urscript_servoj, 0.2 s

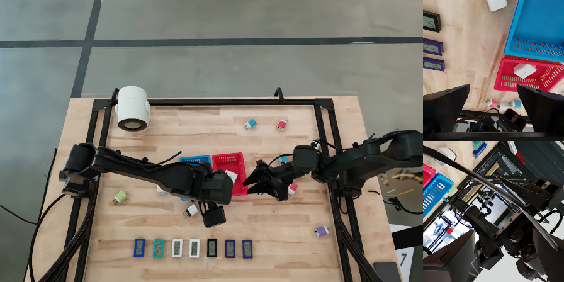R joints -8 82 11 63 -28 -136, -31 -111 166, -33 94 -12, -67 -15 73, 48. L joints -10 117 98 -50 -9 -23, -56 -13 134, 9 -39 -92, 97 25 -1, 69. Camera -273 -5 1031, 42 1 -91, 0 -100 -1
servoj([-0.1353, 1.4375, 0.1998, 1.1049, -0.4811, -2.3693]) # right
rq_move(101) # right
servoj([-0.1664, 2.0372, 1.7130, -0.8708, -0.1557, -0.3935]) # left
rq_move(33) # left

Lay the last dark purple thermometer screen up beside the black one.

halt
